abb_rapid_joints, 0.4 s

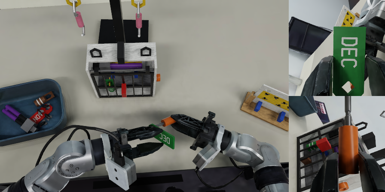R joints -16 -41 13 23 -32 -69 -2, 260 -79 128, 43 90 10, 28 -24 93, 17. L joints -25 51 -28 -41 -5 -2 -34, 200 -32 198, 19 -97 -16, -61 1 -79, 29. Camera 64 3 709, 41 -2 -91, -6 -100 0
T_ROB_R: MoveAbsJ [-15.9,-40.9,12.8,22.7,-31.8,-68.9,-2.2], vmax, fine, tool0;
T_ROB_R: g_MoveTo 16.7;
T_ROB_L: MoveAbsJ [-24.6,51.5,-28.3,-40.5,-4.7,-1.8,-33.7], vmax, fine, tool0;
T_ROB_L: g_MoveTo 28.8;

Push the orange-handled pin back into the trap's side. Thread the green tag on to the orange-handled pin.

T_ROB_R: MoveAbsJ [-23.1,-35.6,8.1,34.8,-46.4,-80.5,-14.5], vmax, fine, tool0;
T_ROB_R: g_MoveTo 0.0;
T_ROB_L: MoveAbsJ [-25.5,52.4,-29.2,-40.5,-5.4,-1.9,-32.5], vmax, fine, tool0;
T_ROB_L: g_MoveTo 0.0;
